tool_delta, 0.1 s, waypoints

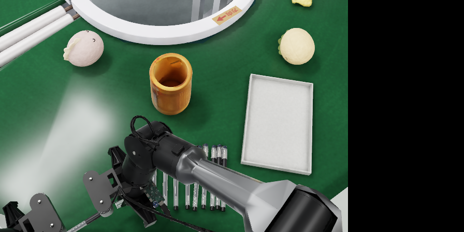R -84 788 214, -27 95 -16, 48 -1 -88, 12. L -215 777 132, 32 92 23, -56 -1 83, 5. Camera 850, 2 89 45, 100 -2 0

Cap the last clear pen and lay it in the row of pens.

R497498492502499500488 L500501501501501500495
